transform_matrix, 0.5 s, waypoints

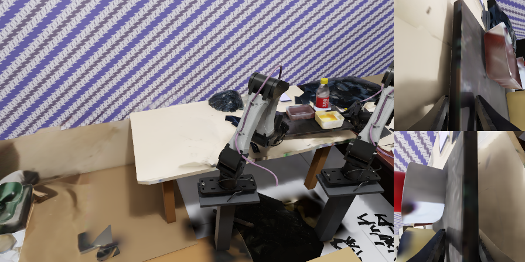R 326 -352 53, 65 65 -39, -5 -48 -88, 26. L 311 -80 25, 69 -63 -35, 3 -46 89, 24. Camera -645 403 782, 79 -8 -61, -10 -100 0
right matrix: 0.760 -0.046 0.649 0.326 -0.588 -0.476 0.654 -0.352 0.278 -0.878 -0.389 0.053; gripper: 0.026
left matrix: 0.725 0.033 0.688 0.311 0.623 -0.457 -0.634 -0.080 0.294 0.889 -0.352 0.025; gripper: 0.024

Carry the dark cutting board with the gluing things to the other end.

right matrix: 0.774 -0.105 0.625 0.309 -0.606 -0.411 0.681 -0.334 0.186 -0.906 -0.381 0.034; gripper: 0.023
left matrix: 0.638 -0.027 0.770 0.324 0.656 -0.504 -0.562 -0.080 0.403 0.864 -0.303 0.029; gripper: 0.020
